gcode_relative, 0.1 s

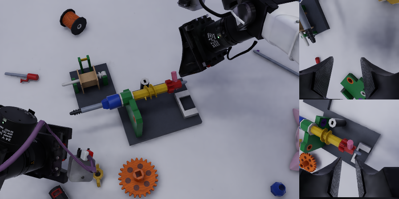R 386 -106 141, 19 58 -79, 63 -69 -35, 24. L 230 183 78, 45 -42 -79, -84 8 -53, 50. Camera 3 12 706, 47 -5 -88, -1 -100 5

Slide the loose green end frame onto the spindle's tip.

T1 G91 G1 X0.0 Y0.0 Z0.0 A0.0 B0.0 C0.0 S24.1
T2 G91 G1 X-4.8 Y10.2 Z-1.7 A3.7 B1.7 C-0.7 S50.5
